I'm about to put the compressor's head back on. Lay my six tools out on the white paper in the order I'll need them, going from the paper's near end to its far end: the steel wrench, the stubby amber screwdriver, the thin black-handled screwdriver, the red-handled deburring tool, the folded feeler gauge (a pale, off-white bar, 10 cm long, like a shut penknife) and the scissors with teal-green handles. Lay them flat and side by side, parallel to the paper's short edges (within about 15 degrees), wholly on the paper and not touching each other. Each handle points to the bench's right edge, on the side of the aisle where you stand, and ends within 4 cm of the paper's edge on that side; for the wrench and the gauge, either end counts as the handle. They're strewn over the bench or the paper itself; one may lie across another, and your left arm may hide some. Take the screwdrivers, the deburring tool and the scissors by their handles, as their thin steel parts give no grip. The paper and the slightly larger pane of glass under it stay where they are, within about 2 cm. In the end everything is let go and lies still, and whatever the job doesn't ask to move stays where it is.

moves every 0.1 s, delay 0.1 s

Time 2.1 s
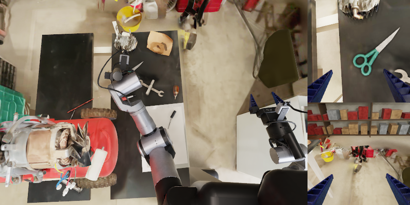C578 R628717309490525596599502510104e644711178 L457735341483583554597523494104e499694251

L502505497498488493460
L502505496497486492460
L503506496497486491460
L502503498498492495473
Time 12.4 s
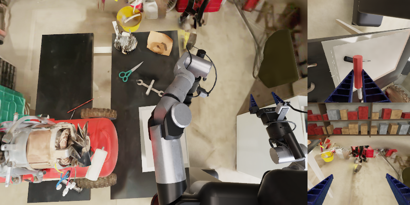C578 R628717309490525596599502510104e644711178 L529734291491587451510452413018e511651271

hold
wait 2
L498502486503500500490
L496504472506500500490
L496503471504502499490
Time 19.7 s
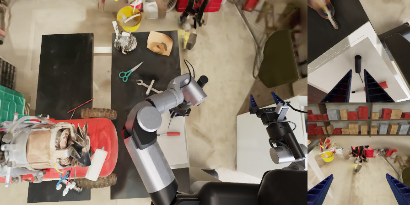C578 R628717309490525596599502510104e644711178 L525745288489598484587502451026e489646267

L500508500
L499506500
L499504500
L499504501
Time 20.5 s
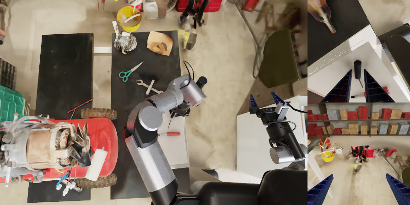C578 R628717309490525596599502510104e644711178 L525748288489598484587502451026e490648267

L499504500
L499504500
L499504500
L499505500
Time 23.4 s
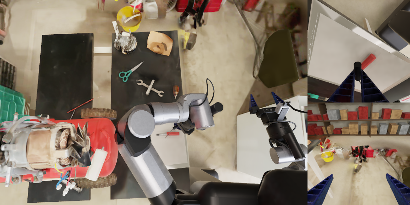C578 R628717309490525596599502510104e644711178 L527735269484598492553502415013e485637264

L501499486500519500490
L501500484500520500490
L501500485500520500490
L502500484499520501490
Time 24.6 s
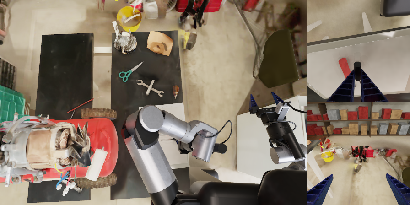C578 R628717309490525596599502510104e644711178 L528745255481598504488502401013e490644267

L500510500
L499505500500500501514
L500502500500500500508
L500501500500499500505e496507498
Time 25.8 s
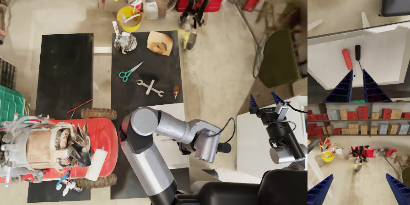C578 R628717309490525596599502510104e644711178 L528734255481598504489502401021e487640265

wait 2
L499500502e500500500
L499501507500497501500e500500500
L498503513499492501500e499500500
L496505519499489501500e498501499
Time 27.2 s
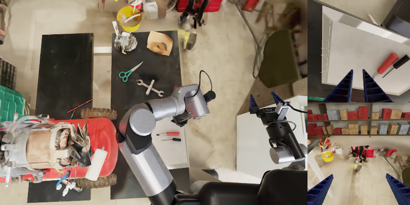C578 R628717309490525596599502510104e644711178 L518740286482598490549500413021e485641264

L470501546504476498500e496502498
L468499544505477498500e496502498
L466497542506478498500e496501498
L466496538506480498500e496501498
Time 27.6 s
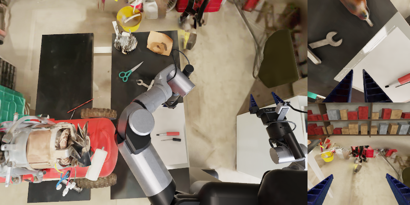C578 R628717309490525596599502510104e644711178 L508739302488599491572502431021e484642264

L466495534506483499500e497501498
L470494528506485499500e497501498
L475494522506488499500e497500498
L480495516504492499500e498500499
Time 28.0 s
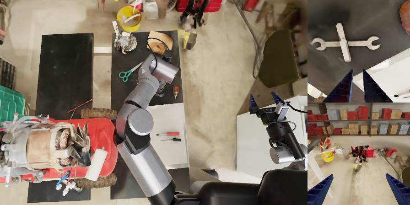C578 R628717309490525596599502510104e644711178 L495737316492600498588506452021e483642263

L487497510502495499500e499501500
L495499504e500501500
hold
hold
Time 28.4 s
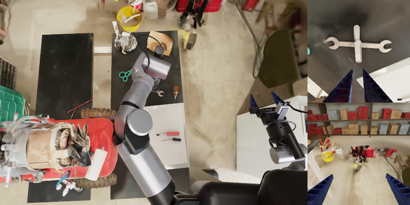C578 R628717309490525596599502510104e644711178 L492736319493600499589506456021e482642263

hold
hold
L499511500503499500512
L498522499506498500512
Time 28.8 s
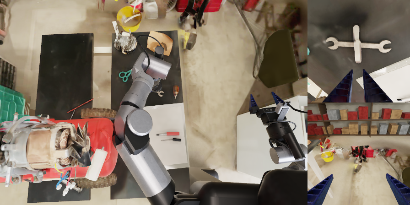C578 R628717309490525596599502510104e644711178 L492737319493600501590506456024e482643263

L497526496503499500506
L498524497
L498519500
L498515500e499514499
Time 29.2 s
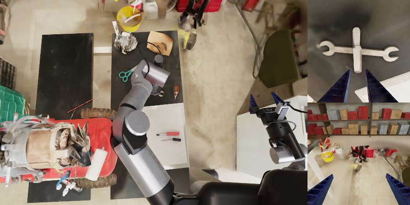C578 R628717309490525596599502510104e644711178 L491747318494600505591507458032e480646262

L499510500e498512499
L501507499
L500503501500500500467
L500501501501500500467
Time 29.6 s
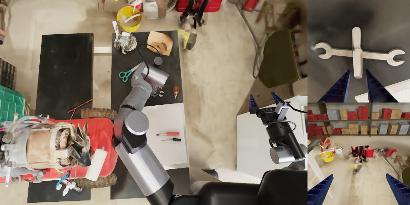C578 R628717309490525596599502510104e644711178 L491750318494600504591508458025e480650262

L501500501501500500482
L500500500500500500484
L500500500500500500484
L500500500500500500484
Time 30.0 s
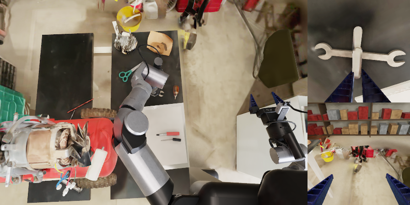C578 R628717309490525596599502510104e644711178 L491750319494600505591508459017e480649262

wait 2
L500492500
L501485499499500500490
L505473496496500500490
L509466492494500501490
L506478498
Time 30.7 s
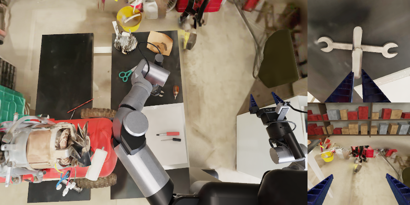C578 R628717309490525596599502510104e644711178 L492742316493600500591507459017e480647262

L502493501
hold
hold
L508495491500494499490
L517490483499488499490
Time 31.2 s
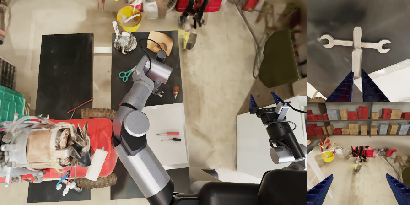C578 R628717309490525596599502510104e644711178 L493738316493600499592506461017e480644262

L519491482498486500490
L516494485498484500490
L512497487498482500490
L511498488498482500490
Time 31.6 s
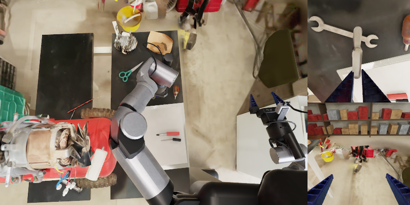C578 R628717309490525596599502510104e644711178 L500736309494600495599505484017e479641261

L511499488498482501490
L511499488498482501490
L511500488498483501490
L511500489498483501490
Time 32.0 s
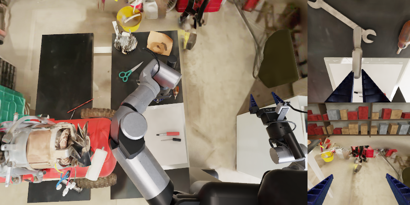C578 R628717309490525596599502510104e644711178 L506735303495599491599506515017e479640261

L510500489498483501490
L510500489498482501490
L510500489498482502490
L510499490499483502490
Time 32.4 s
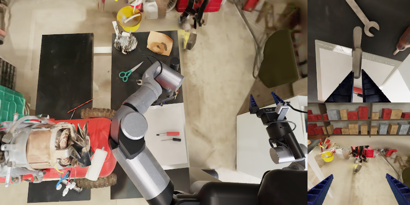C578 R628717309490525596599502510104e644711178 L509735299497599487592508539017e479639261

L511499489499483502490
L511500489498482502490e498503499
L511500490498482502490e498504499
L511500489498483501490
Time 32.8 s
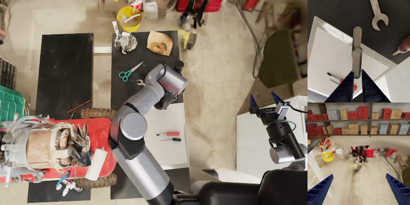C578 R628717309490525596599502510104e644711178 L514735295497599484577512562017e479639261

L510500489498483502490
L510500489498482502490
L511500489498483502490
L510500489498483503490
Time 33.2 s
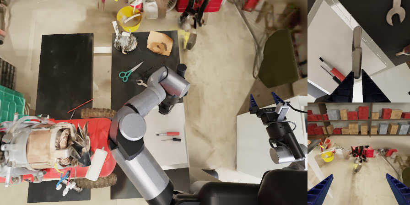C578 R628717309490525596599502510104e644711178 L519735289499598480554517582017e478639261

L510500490498483503490
L511500489498483503490
L511500489498482503490
L510500489498483503490
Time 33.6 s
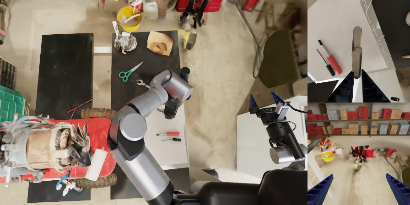C578 R628717309490525596599502510104e644711178 L522735285500597477532521592017e479638261

L510501489498483504490
L510502488498483504490
L511504487498483504490e498506500
L511505487498483504490e498507500
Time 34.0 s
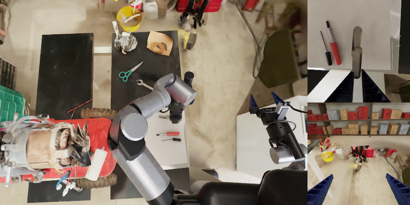C578 R628717309490525596599502510104e644711178 L526736281501597475504525597017e479637261

L510514486498487502490
L509522487499490502490
L503523488498495502490
L502519492
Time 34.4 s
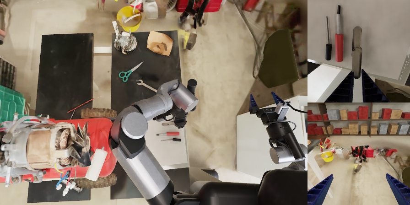C578 R628717309490525596599502510104e644711178 L530742276502596473485527595017e479641261

L500515496
L500511497e497511499
L500505499500500500514e496509498
L502501499500500499508
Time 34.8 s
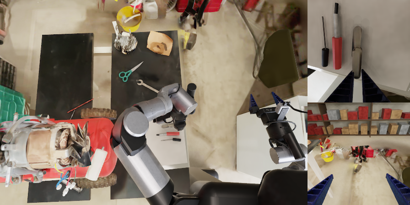C578 R628717309490525596599502510104e644711178 L530747274502596473485527595017e480645262

L501500501501500500505
hold
L500493502
L499485504
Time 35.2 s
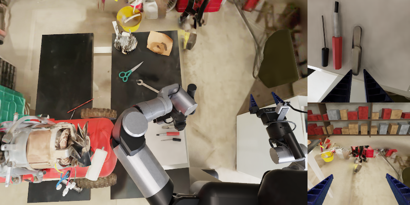C578 R628717309490525596599502510104e644711178 L530747274502596473485527595024e479645262

L499469509
L499458513
L500473511
L500492505
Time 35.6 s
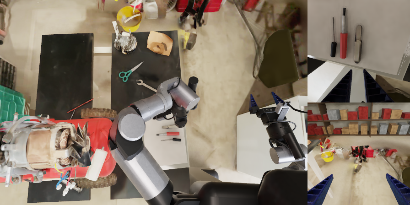C578 R628717309490525596599502510104e644711178 L530735277502596473485527595024e478640261

hold
hold
L502496511500504499540
L504493522500508498540
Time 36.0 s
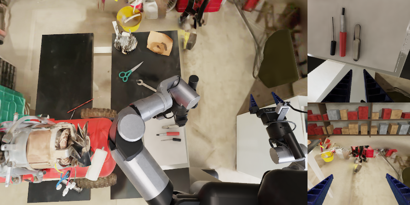C578 R628717309490525596599502510104e644711178 L529734278502596473486527595032e479639261

L507491532501509497540
L507490535501510497522
L506491532501508497510
L506491531501508497500
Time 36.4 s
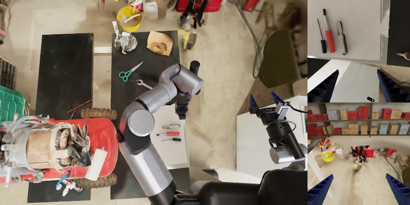C578 R628717309490525596599502510104e644711178 L532730290502596473502527596079e486641265

L506491532500509498500
L507491531501508498500
L504494519501504498500
L502495515500503499500
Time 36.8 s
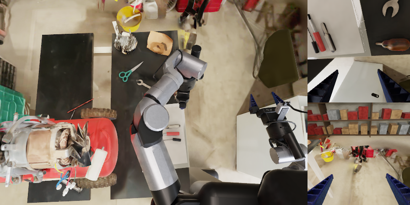C578 R628717309490525596599502510104e644711178 L534727301502596473515526595080e496644269

L503496516500504499500
L504495516501504498500
L502496512501503499500
L503497510500502499500
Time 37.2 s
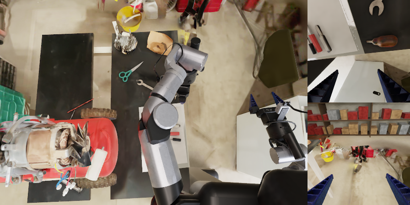C578 R628717309490525596599502510104e644711178 L535725307502596473521526594080e504646270

L503497509500502499500
L502497508501502500500
L502497507
L501498507500502499500
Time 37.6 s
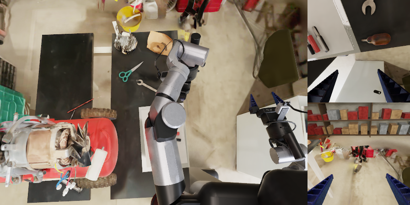C578 R628717309490525596599502510104e644711178 L536724310502596473524526594080e509647271

L500499507
L500499504
hold
hold
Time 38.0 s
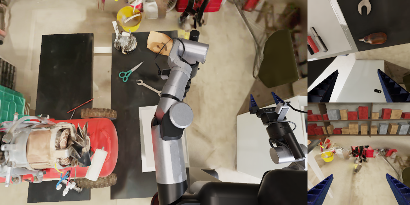C578 R628717309490525596599502510104e644711178 L536724312502596473526525593080e514648271

hold
L501500500500501500500e501500500
L502502500500503499500e500501500
L504504500501506498500e499503500
L506505499501509496500e497504500
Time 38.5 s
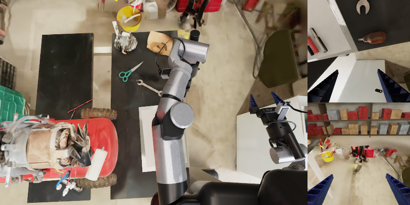C578 R628717309490525596599502510104e644711178 L536724312502596474529525592080e515649271

L510506499501512494500e497506500
L511507501502513493500e498507500
L513508500503515492500e496508500
L513508502504517491500e494509499
